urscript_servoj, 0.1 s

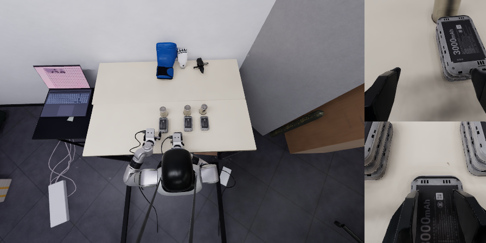R joints -19 -3 52 -18 46 34 -77, 259 7 29, 81 -1 -58, -1 -100 1, 37. L joints -6 44 -4 -40 -72 53 42, 286 160 76, 81 -11 -58, -14 -99 0, 73. Camera 0 -15 1006, 35 -2 -94, -6 -100 0
servoj([-0.3328, -0.0465, 0.9128, -0.3071, 0.7992, 0.5945, -1.3480]) # right
rq_move(140) # right
servoj([-0.1065, 0.7646, -0.0767, -0.7024, -1.2644, 0.9190, 0.7289]) # left
rq_move(28) # left

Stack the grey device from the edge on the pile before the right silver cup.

servoj([-0.3333, -0.0427, 0.9071, -0.3046, 0.7991, 0.5950, -1.3511]) # right
rq_move(28) # right
rq_move(29) # left
